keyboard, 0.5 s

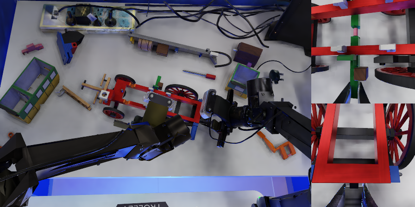R 185 813 291, -68 71 19, 27 0 96, 22. L 17 789 258, -5 84 53, 94 22 -26, 11. Camera 856, 5 92 38, 100 -6 0

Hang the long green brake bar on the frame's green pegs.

R> x22 L> d3 f5 s1 x11
